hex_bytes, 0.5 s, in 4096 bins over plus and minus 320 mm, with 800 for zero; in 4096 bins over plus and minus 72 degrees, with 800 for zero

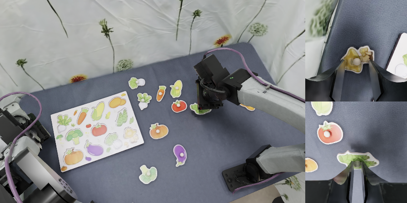R 173 751 343, -12 92 36, 99 10 7, 13. L -412 799 244, -38 78 49, 79 0 61, 43. Camera 822, 0 90 43, 100 0 0

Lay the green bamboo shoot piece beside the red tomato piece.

84889484E94A7802EAFFF8008008008008008007F3
